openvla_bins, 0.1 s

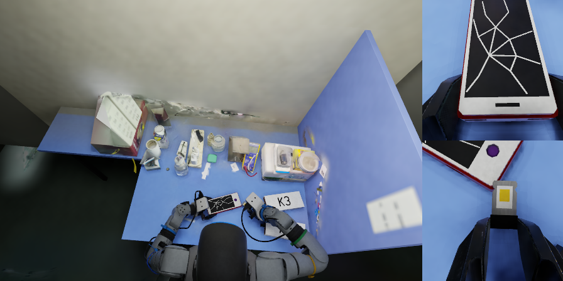R 177 309 956, -38 12 92, 71 -59 37, 23. L 7 311 991, 84 5 55, 26 84 -47, 69. Camera 1026, 2 -50 -87

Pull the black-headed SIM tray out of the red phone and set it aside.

130 126 129 128 125 122 41 127 128 128 128 129 130 180
